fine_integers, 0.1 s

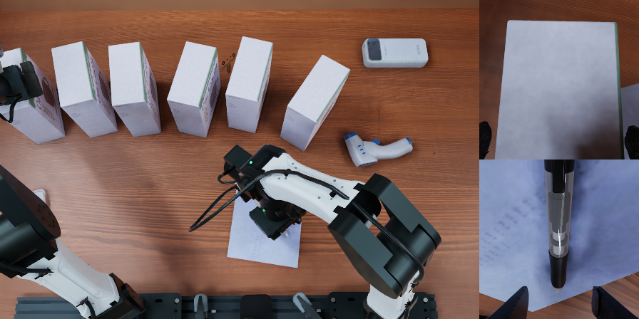R 170 -64 31, -25 -21 -94, 63 -78 1, 44. L 448 497 160, 55 16 -82, 29 -96 0, 94. Camera 33 26 911, 31 0 -95, -1 -100 -1
17016,-6449,3074,28150,9987,-4752,4444,44753,49671,15957,-28881,-4231,-9105,9374

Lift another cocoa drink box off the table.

18119,-5790,8696,28711,9686,-3683,6984,43993,49414,18446,-28959,-4255,-8978,9432
